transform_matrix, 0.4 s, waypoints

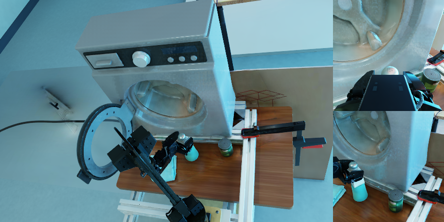R 251 75 115, 90 -33 -29, -35 -94 -1, 48. Camera -197 -253 927, 52 39 -76, 23 -92 -31
matrix: 0.264 -0.349 0.899 0.251 -0.111 -0.937 -0.332 0.075 0.958 -0.012 -0.286 0.115; gripper: 0.048

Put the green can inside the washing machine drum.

matrix: 0.190 -0.383 0.904 0.238 -0.245 -0.910 -0.334 0.056 0.951 -0.158 -0.266 0.170; gripper: 0.049
